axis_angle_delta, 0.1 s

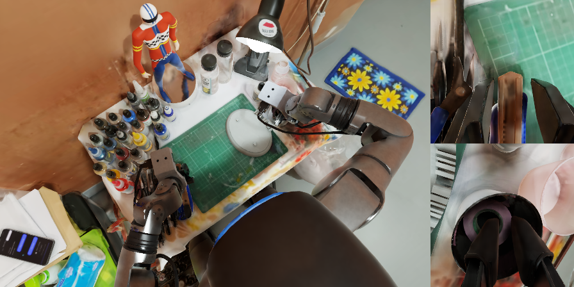R 214 -296 38, 34 -16 -93, 35 -89 28, 11. L 253 32 23, 43 -34 -84, -37 -91 18, 31. Camera 98 25 739, 20 -15 -97, -60 -80 0

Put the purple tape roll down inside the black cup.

right position: 0.0 -0.3 0.0; rotation: -0.42 -0.35 -0.84 0.4; gripper: 0.0
left position: -0.1 0.1 -0.3; rotation: 0.91 0.27 0.32 0.4
